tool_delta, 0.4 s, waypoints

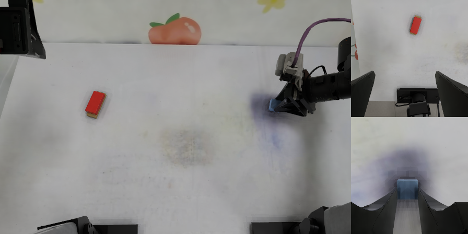R 272 583 265, -66 72 18, 28 2 96, 28. L -232 287 213, -1 86 50, 100 1 1, 87. Camera 614, 1 93 36, 100 -1 0

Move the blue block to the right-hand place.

R503498501501504500472 L500500500
